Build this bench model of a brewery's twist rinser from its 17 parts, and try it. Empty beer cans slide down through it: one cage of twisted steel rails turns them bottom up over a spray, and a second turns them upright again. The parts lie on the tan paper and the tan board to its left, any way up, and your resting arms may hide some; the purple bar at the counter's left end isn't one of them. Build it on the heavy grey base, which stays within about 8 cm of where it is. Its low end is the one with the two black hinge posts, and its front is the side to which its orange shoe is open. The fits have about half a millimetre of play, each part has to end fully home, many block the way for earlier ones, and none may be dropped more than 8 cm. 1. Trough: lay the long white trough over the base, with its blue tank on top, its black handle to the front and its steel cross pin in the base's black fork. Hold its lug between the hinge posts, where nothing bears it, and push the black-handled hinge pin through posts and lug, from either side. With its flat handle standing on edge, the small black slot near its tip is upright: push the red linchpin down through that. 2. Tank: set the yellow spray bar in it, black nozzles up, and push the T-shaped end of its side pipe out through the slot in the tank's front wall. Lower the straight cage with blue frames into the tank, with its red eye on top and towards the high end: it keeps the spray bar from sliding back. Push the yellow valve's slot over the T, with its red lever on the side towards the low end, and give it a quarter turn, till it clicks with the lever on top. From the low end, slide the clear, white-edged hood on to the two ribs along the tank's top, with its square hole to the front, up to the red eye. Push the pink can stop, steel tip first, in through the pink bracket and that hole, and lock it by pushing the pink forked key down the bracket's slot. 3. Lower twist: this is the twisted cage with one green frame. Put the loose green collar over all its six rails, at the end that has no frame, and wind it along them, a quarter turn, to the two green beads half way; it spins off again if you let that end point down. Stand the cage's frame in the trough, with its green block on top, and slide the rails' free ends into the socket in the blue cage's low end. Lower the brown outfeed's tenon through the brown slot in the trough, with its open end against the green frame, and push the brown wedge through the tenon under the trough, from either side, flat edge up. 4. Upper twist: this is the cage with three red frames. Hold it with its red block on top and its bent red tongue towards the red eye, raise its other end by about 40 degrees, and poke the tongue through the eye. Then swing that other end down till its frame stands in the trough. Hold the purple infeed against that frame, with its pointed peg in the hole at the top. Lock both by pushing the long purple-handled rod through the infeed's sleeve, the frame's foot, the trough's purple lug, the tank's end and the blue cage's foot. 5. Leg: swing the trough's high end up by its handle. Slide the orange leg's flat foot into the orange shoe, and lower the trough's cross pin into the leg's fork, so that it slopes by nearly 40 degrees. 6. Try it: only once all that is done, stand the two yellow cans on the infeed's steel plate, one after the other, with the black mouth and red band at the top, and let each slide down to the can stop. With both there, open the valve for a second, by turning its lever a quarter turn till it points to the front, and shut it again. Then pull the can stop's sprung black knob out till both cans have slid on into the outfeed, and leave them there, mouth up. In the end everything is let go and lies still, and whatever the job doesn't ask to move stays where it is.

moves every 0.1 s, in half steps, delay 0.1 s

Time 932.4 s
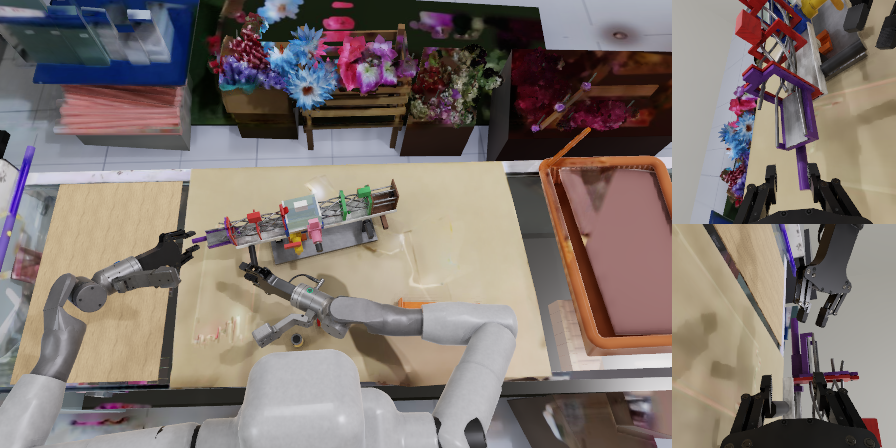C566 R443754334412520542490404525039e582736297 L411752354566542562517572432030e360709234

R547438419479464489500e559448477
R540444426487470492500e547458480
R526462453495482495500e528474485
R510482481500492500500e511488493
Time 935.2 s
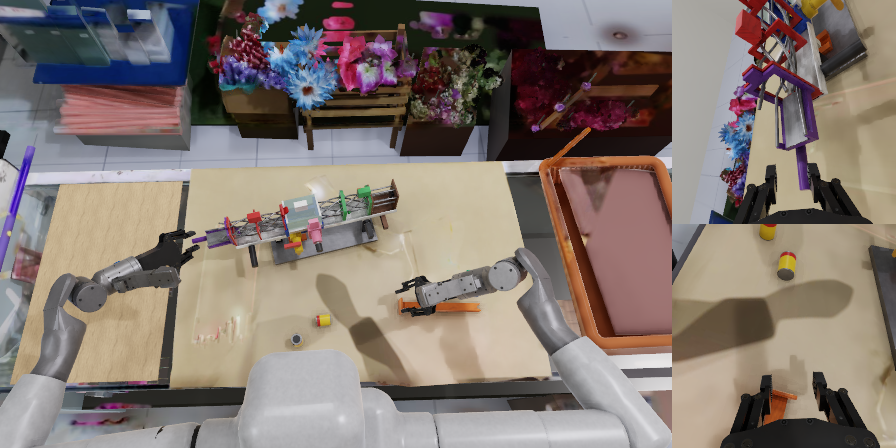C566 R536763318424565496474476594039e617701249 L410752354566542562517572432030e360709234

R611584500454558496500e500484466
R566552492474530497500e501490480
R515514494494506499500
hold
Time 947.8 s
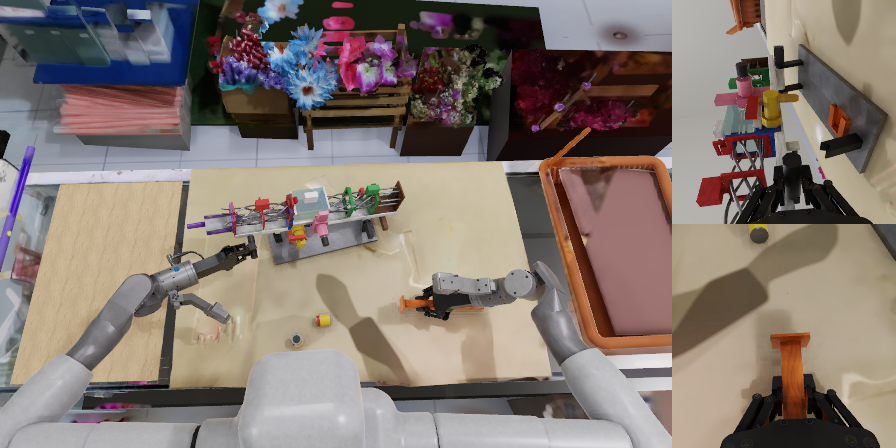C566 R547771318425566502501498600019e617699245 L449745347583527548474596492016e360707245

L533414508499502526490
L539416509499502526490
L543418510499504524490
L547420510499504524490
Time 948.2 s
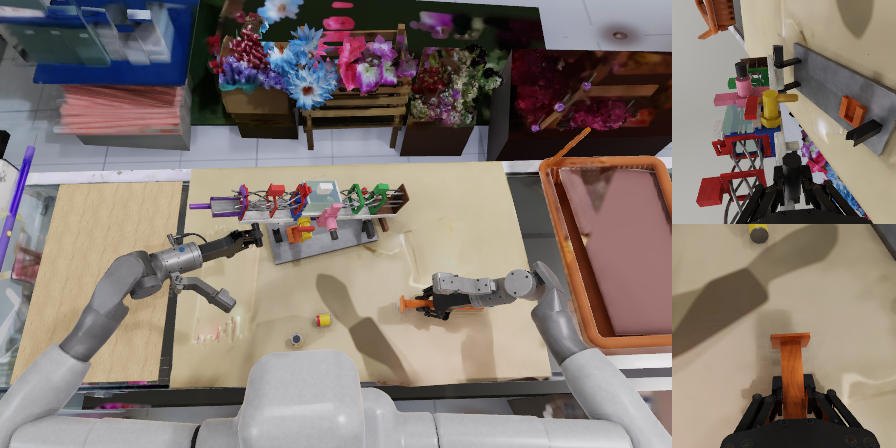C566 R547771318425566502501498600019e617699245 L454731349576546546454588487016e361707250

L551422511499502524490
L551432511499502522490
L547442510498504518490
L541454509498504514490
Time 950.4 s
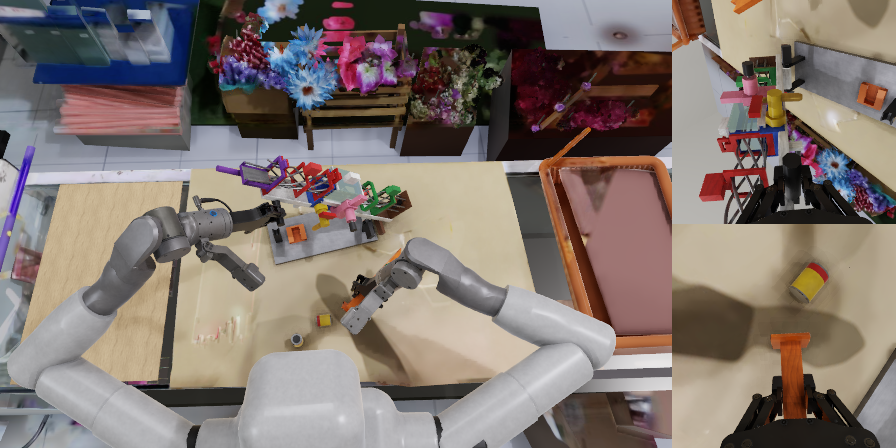C566 R509765322466594503421470554019e604701286 L467712352562566543433573484016e369703277

R427442521562454474490e425434569
R440446513553462479490e433438550
R455458508540472485490e448450532
R471474502523484491490e468470516
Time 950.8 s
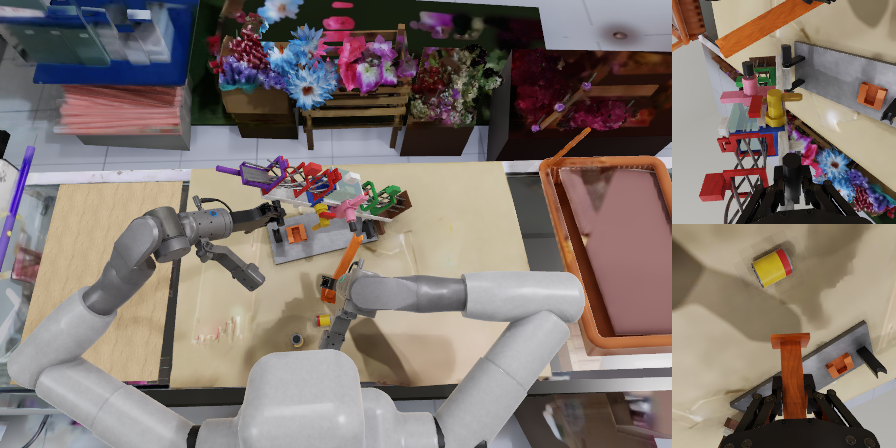C566 R495754326477591534405471514019e590689300 L467712352562566543433573484016e369703277

R490490499508494497490e487488506
hold
hold
hold
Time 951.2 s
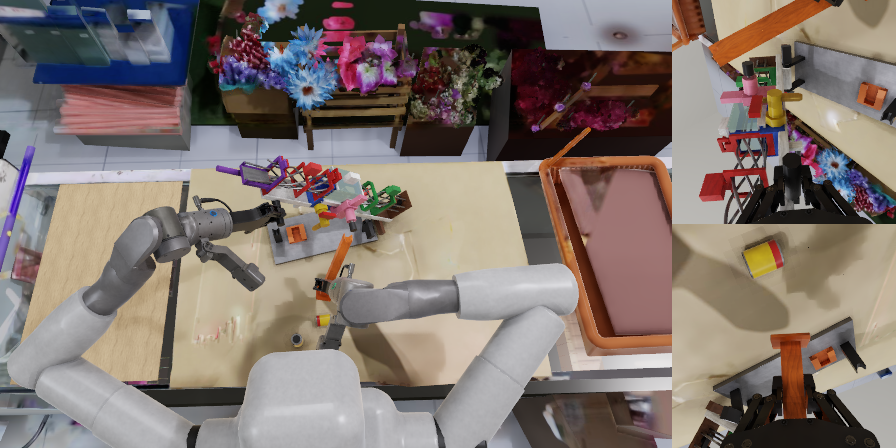C566 R493752326478589539404473508019e586686302 L467712352562566543433573484016e369703277

hold
R491508511504498497490e487494508
R469526536517492492490e452480526
R447544566532482484490e414464540
R442556579543474475490e386454542
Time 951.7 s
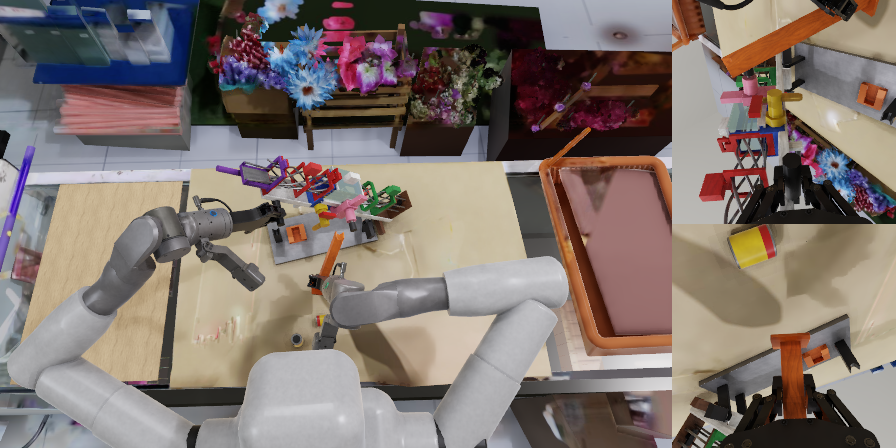C566 R488755332479586547403476501019e580683305 L467712352562566543433573484016e369703277

R441554583548468472490e375454532
R453542571544468473490e389460518
R472524547531480482490e427474507
R492510519511492491490e469490502
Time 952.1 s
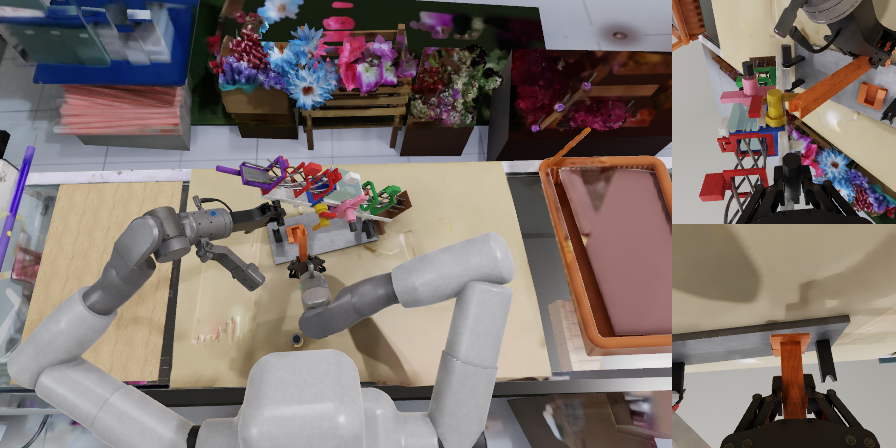C566 R477764347480571568403496475019e559675311 L467712352562566543433573484016e369703277

R498502504
hold
hold
hold
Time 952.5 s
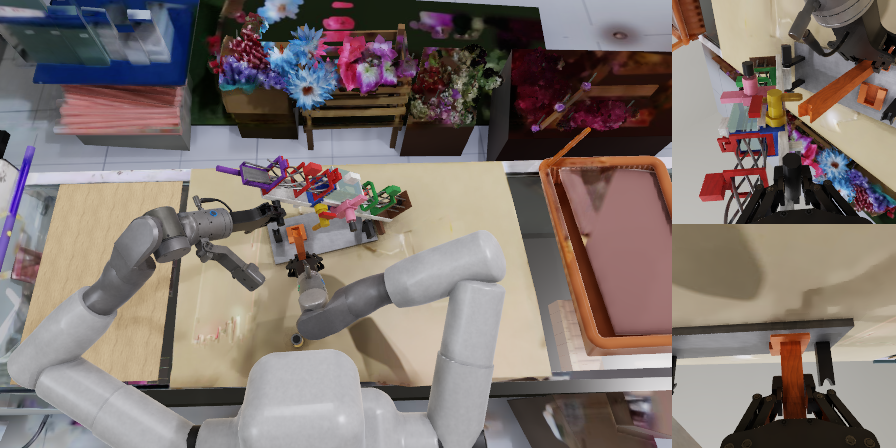C566 R476765348480570569404499473019e555674311 L467712352562566543433573484016e369703277

R499502510
R496506516
R496510518498500500490
R496510516
R498508516496502499490e490496501
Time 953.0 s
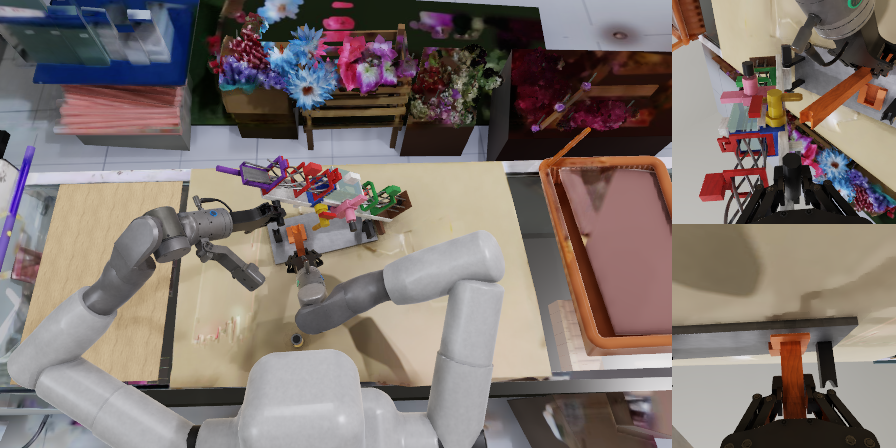C566 R475766352480570569404499473019e555675311 L467712352562566543433573484016e369703277

R496508514e490496501
R496504516
R496506514498498498490
R497508510
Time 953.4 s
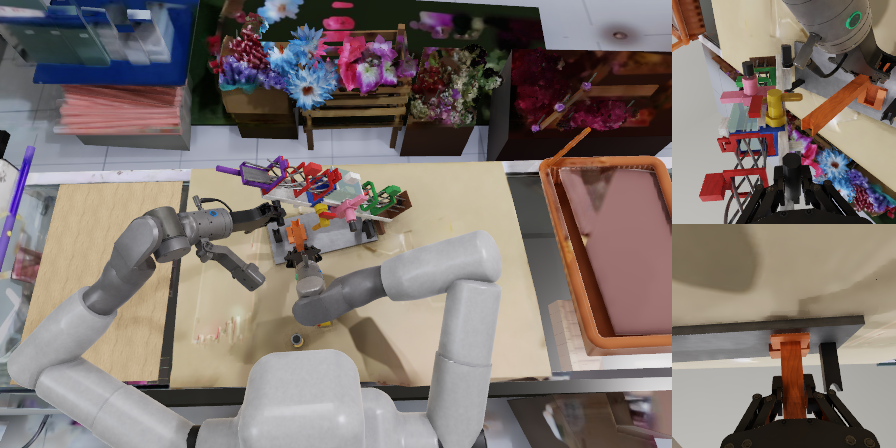C566 R475767354480571567404499473019e554675311 L467712352562566543433573484016e369703277

R497504508
R497506506
R497506506
R499506506
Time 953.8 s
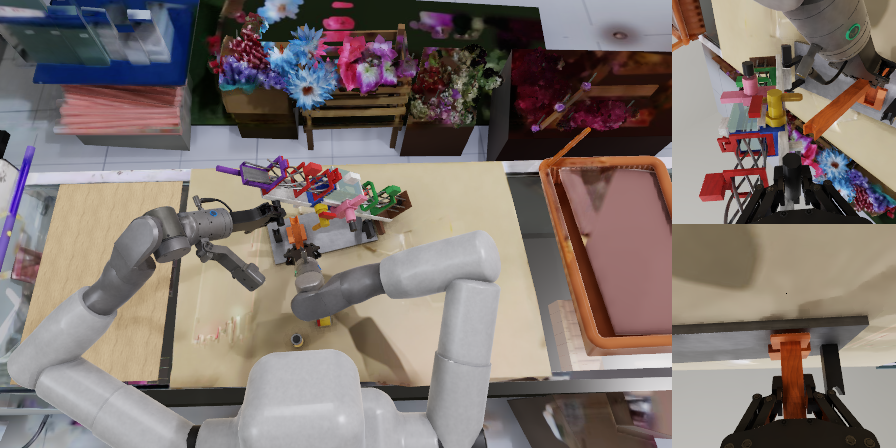C566 R474767356480572567404499473019e553675311 L467712352562566543433573484016e369703277

R497506506
R497506506
R497504506
R499504504
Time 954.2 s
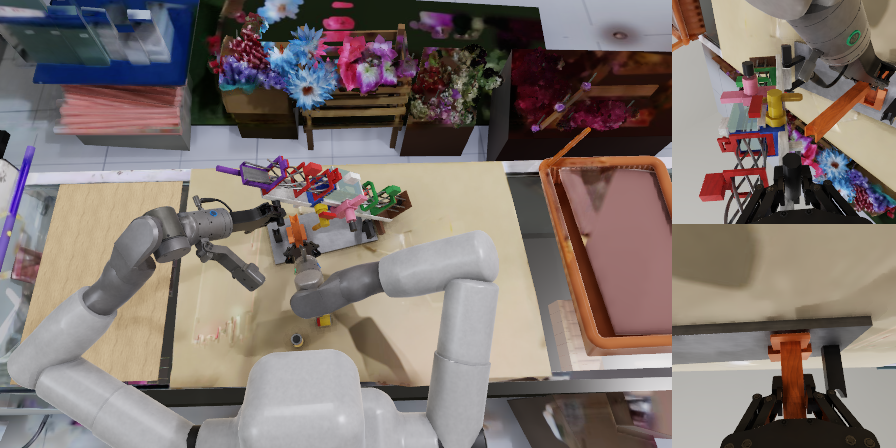C566 R474768358481572567404499473019e553676312 L467712352562566543433573484016e369703277

R498504504
R498504504
hold
R499502504
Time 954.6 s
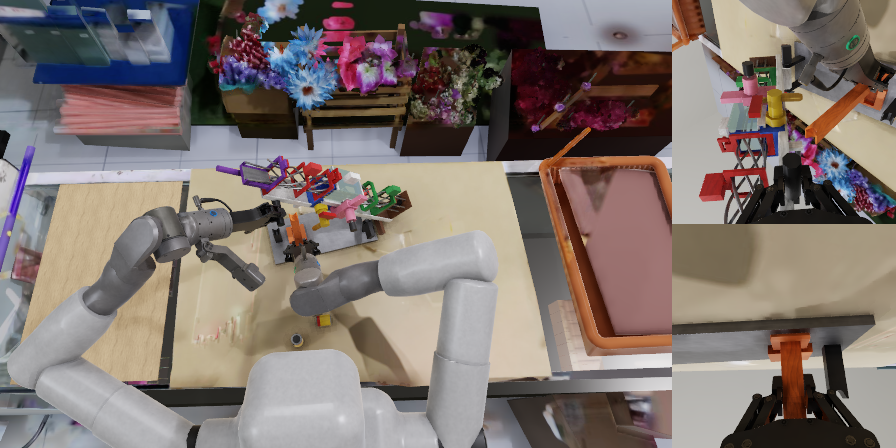C566 R473768359481572567404499473019e553676312 L467712352562566543433573484016e369703277

R498502504
R498502504
R498502504e503512504
R498502504e505514505
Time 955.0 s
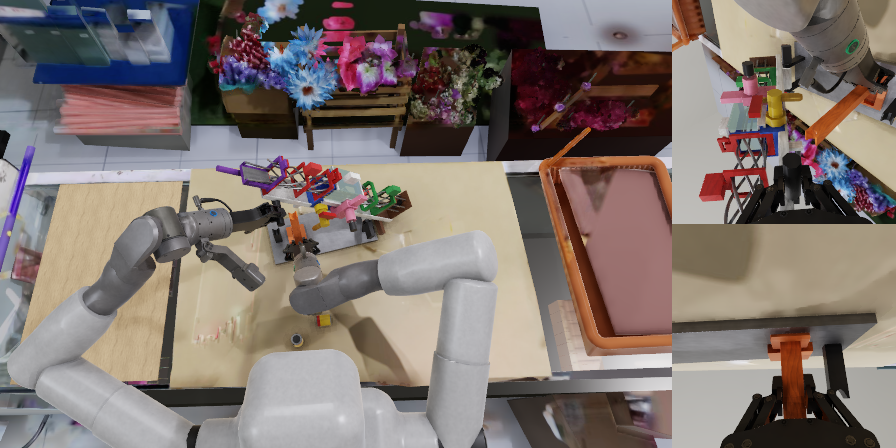C566 R473768359481572567404500473019e553676312 L467712352562566543433573484016e369703277

R499502506
R499502504
hold
hold
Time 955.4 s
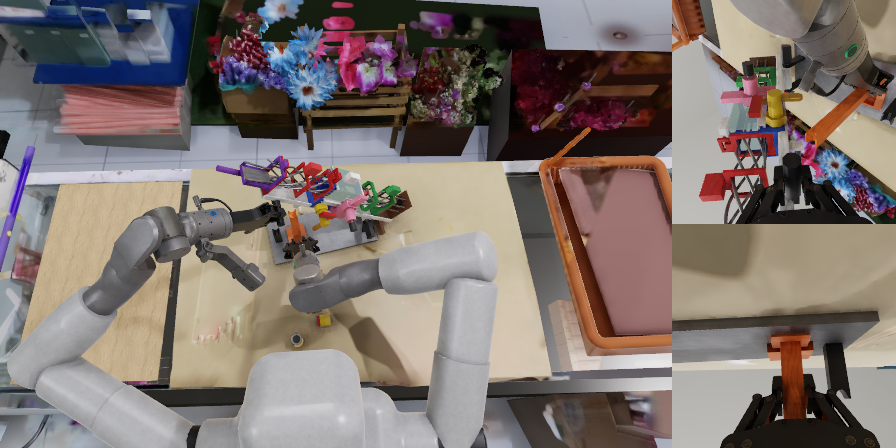C566 R473768360480572567404499473019e553678312 L467712352562566543433573484016e369703277

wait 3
R499502504
R497502508
R497502512
R497502512
R497502512
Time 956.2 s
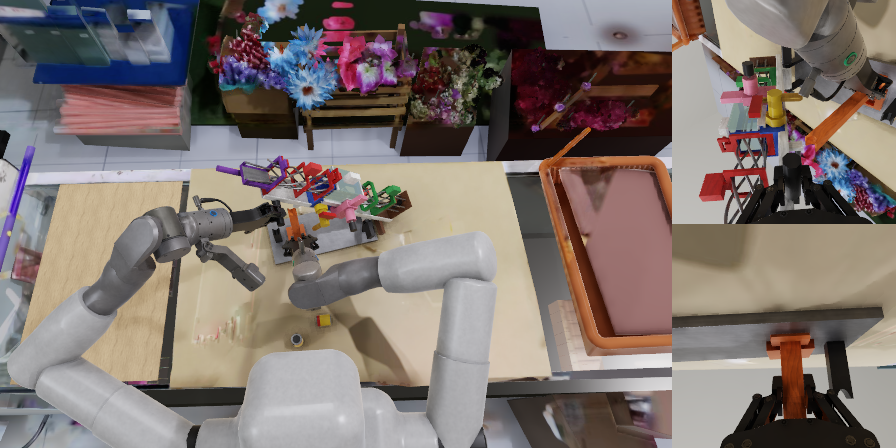C566 R472768362480572567404499473019e553678313 L467712352562566543433573484016e369703277

R497502510
R497502510
R499502508
R499502506
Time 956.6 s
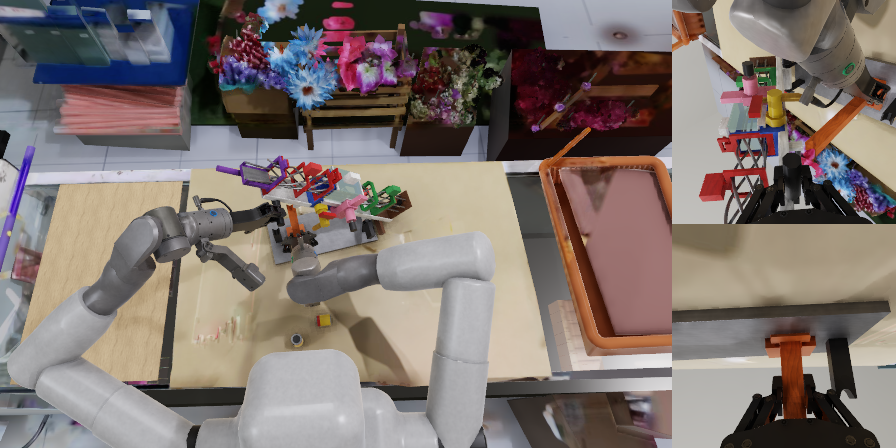C566 R472768365480572567404499473019e552679313 L467712352562566543433573484016e369703277

R499502506
R499502508
R499502508
R499502510
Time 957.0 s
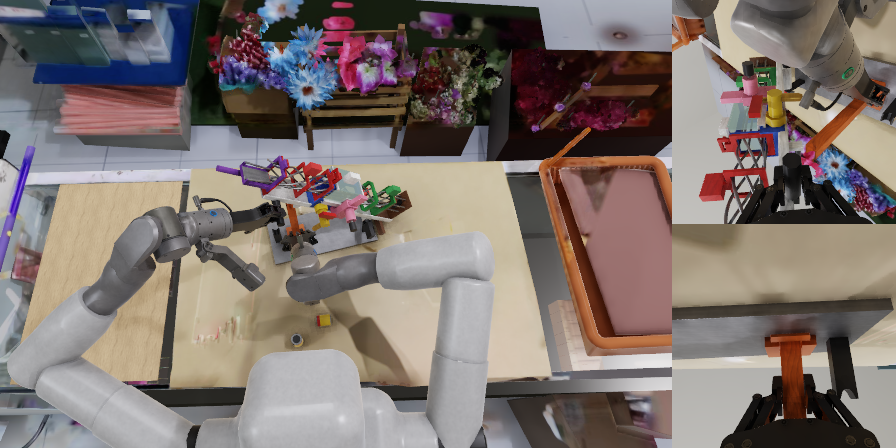C566 R472768365480572567404500472019e552679313 L467712352562566543433573484016e369703277

R500500500
hold
hold
hold
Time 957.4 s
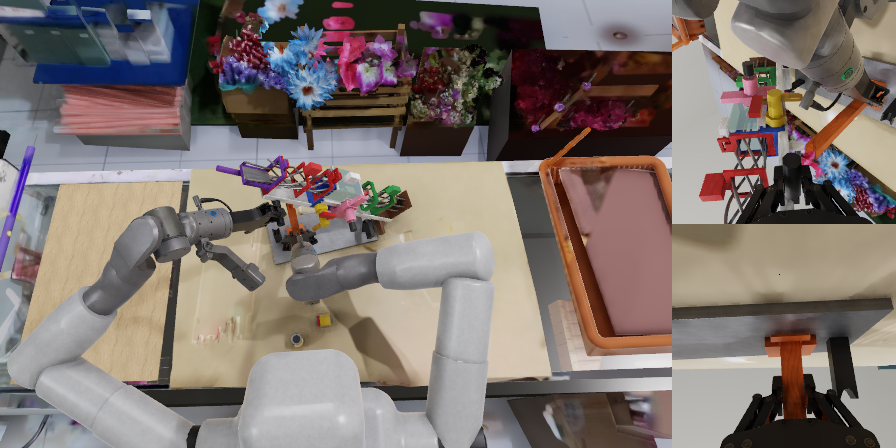C566 R472768366480572567404499473019e552679313 L467712352562566543434573484016e369703277

hold
R500502502
R500502498
R501502496
R503502492
R503502490
R501502492
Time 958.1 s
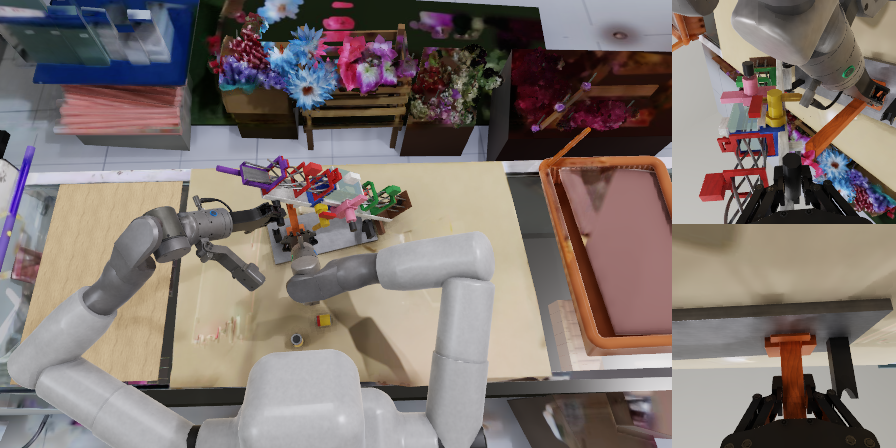C566 R472768365480571567404499473019e552679313 L467712352562566543434573484016e369703277

R501502494
R501502496
R501502496
R501502496
R501500496
R501500496
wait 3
R500498498502502500490
R500498500
R499500506
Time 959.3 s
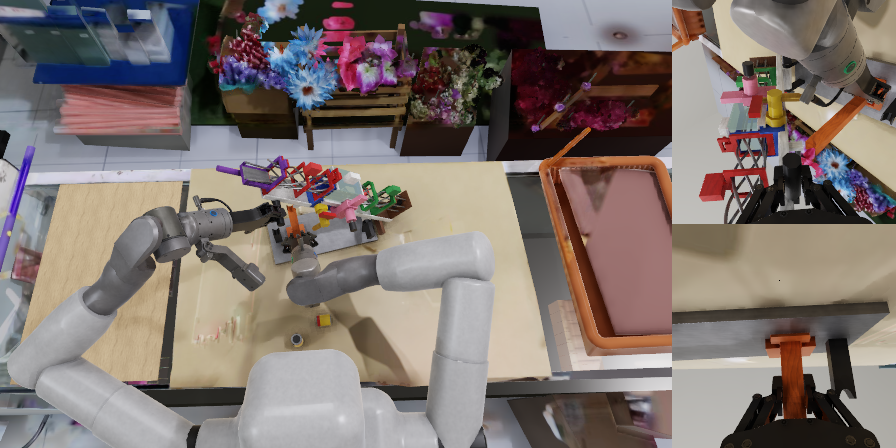C566 R472768364481571567404499473019e552679313 L467712352562566543434573484016e369703277

R499498508
R499498508
R497498510
R497498508
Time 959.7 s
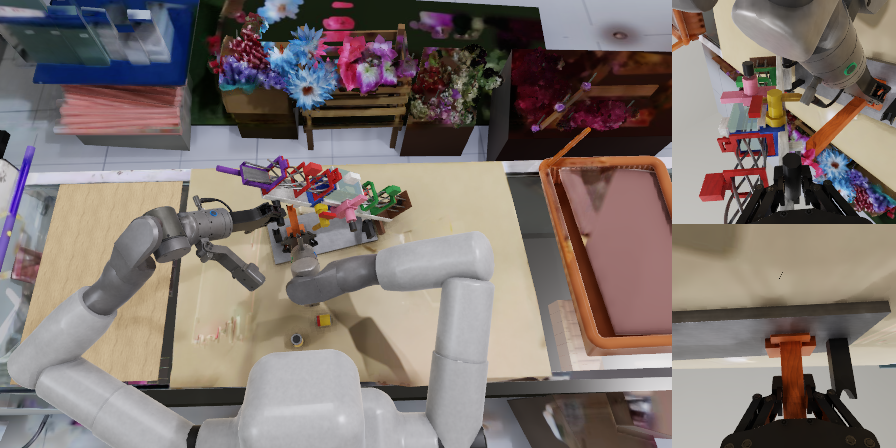C566 R472768365481571568404500473019e552679313 L467712352562566543434573484016e369703277

R499498508
R499500510
R499498510
R499498508
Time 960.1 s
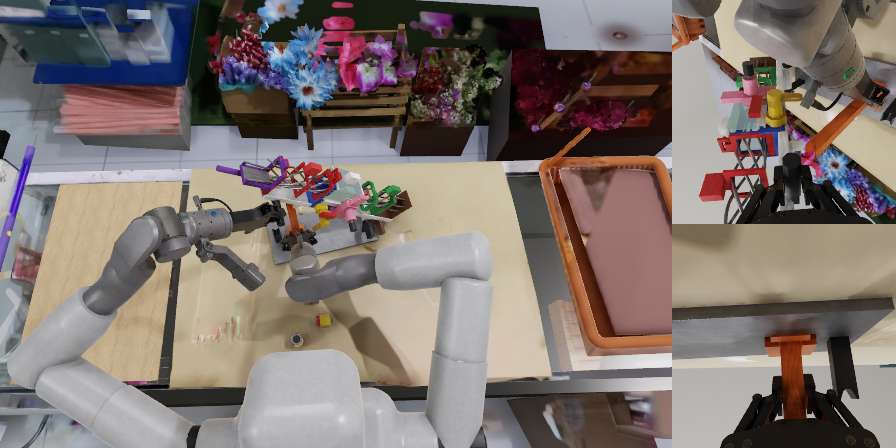C566 R472768366481571568404499473019e552679313 L467712352562566543434573484016e369703277

R499498508e505512505
R499498508e505514505
R499500508
R499500508
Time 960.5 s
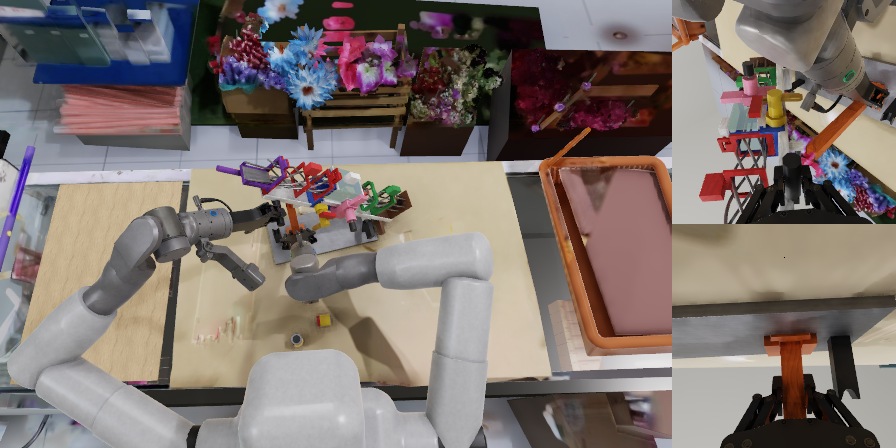C566 R471768367481571568404500473019e552681313 L467712352562566543434573484016e369703277

R499498506
hold
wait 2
R499498506
R499500508
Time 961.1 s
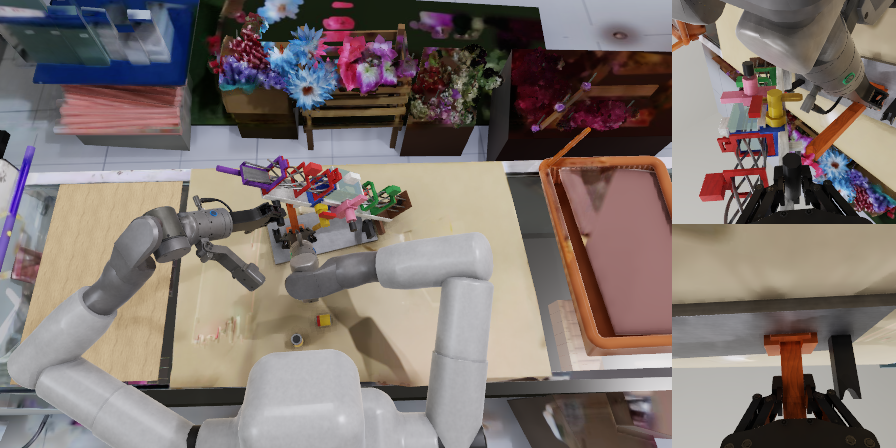C566 R471768367481571568404499473019e552681314 L467712352562566543434573484016e369703277

R499500506
R499498506
R499498508
R499500506
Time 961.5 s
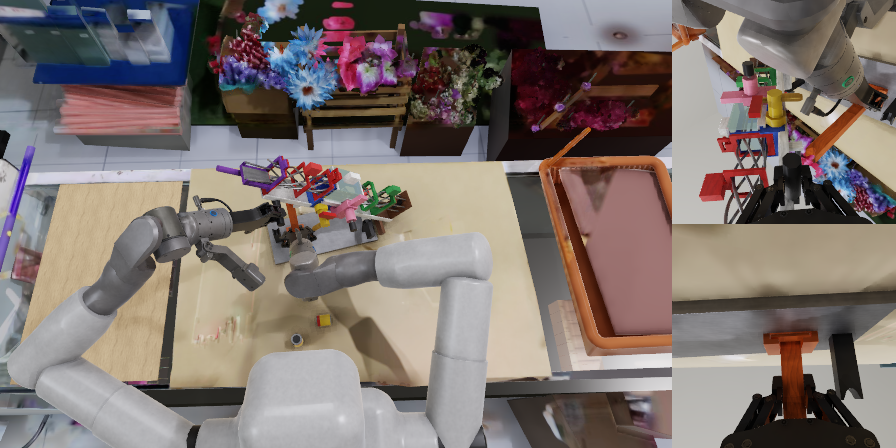C566 R471768368481571568404499473019e552681314 L467712352562566543434573484016e369703277

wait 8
R500498502 L500502498
R502498502500500502490 L498502498
R502498502499500504490 L496504498
L494506497500500498490
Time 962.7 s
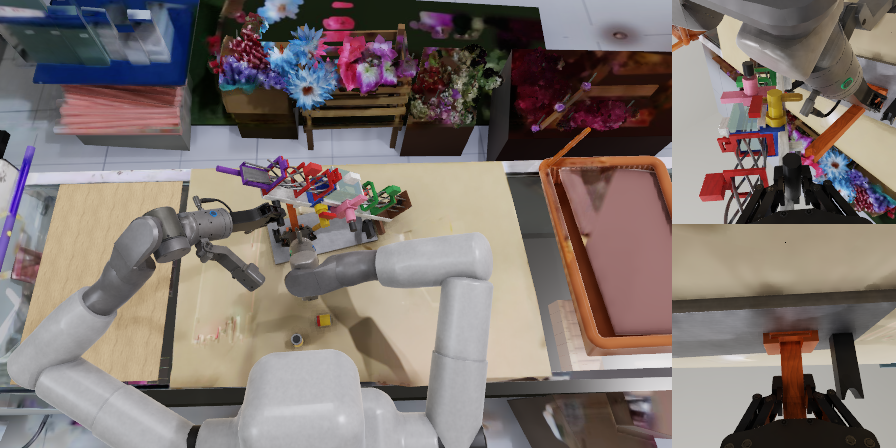C566 R471768368480571567404499473019e552681314 L467713352562566543434573484016e369703276

L492508497501500496490
L492508497e489494478
L494508497501500496490e490492481
L494508497
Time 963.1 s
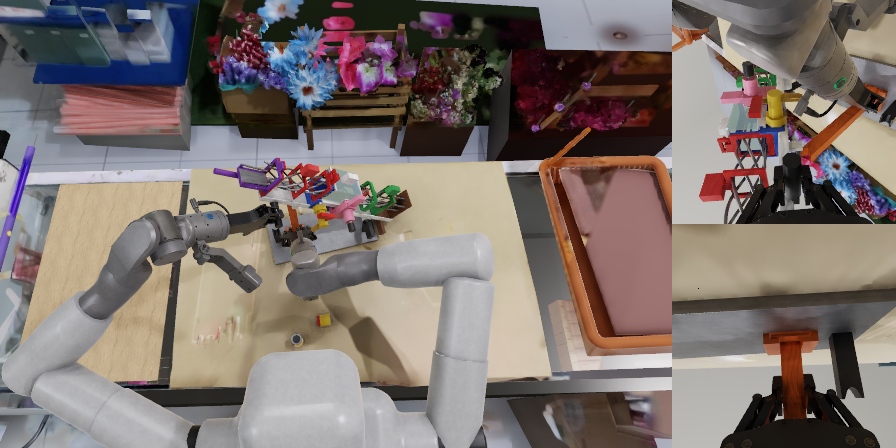C566 R471768368480571567404498473019e553681314 L466714352564564543435575484016e368703274

L494506497
L494506497500500498490
L494506497
L494506497500500498490
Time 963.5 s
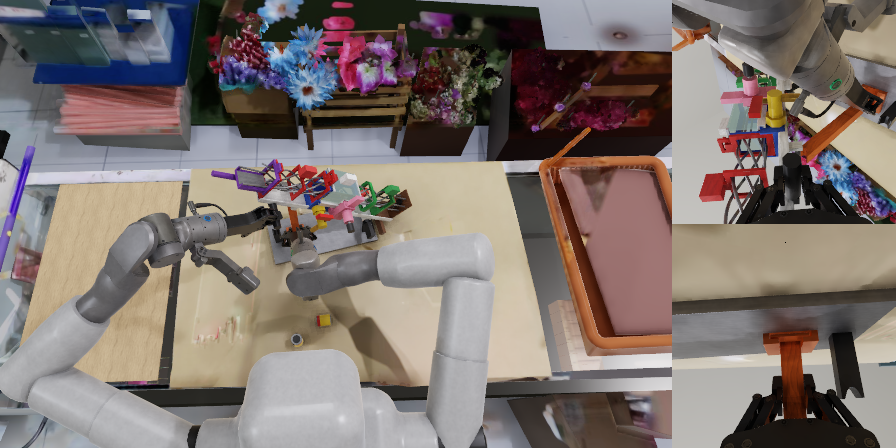C566 R471768368480571567404498473019e553681314 L465715351565563543437576484016e367703272

L494506499501500496490
L494506499
L496506498
L496506498
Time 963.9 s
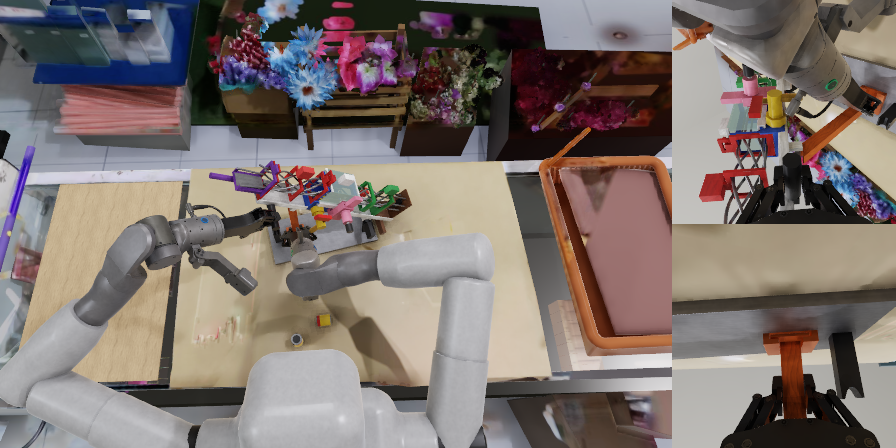C566 R471768368480571567404498473019e553681314 L464716351566562543438577485016e366703270

L496506498502500498490
L496506499
R500498502502500498490 L496506499
L494506499500500498490
